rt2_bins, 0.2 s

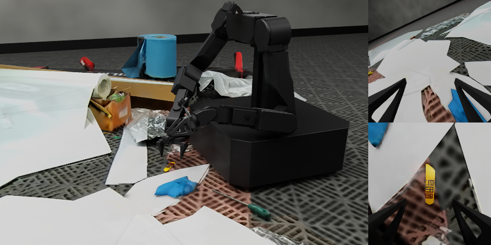R 341 -91 51, 16 19 -97, 76 -65 0, 99. L 449 235 304, 94 0 -35, -12 -94 -32, 99. Camera 912 1618 879, -33 -88 -34, -94 35 0

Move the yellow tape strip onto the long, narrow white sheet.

0 128 128 128 128 128 128 2 128 128 128 128 128 128 2
